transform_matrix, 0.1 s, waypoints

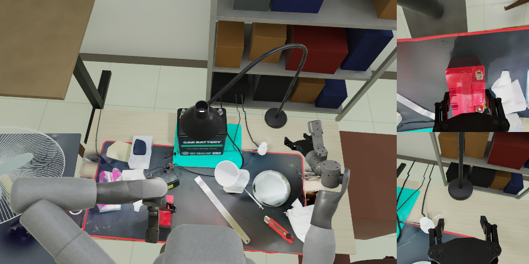R 573 -335 144, 78 21 -59, 27 -96 1, 72. L 258 169 95, -1 1 -100, 3 100 1, 66. Camera 29 24 1251, 44 3 -90, 7 -100 1
right matrix: 0.564 0.268 0.781 0.573 0.165 -0.963 0.212 -0.335 0.809 0.009 -0.588 0.144; gripper: 0.072
left matrix: -0.999 0.034 -0.014 0.258 0.034 0.999 0.007 0.169 0.014 0.006 -1.000 0.095; gripper: 0.066

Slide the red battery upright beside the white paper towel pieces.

left matrix: -1.000 0.022 -0.001 0.262 0.022 1.000 0.000 0.170 0.001 0.000 -1.000 0.091; gripper: 0.026
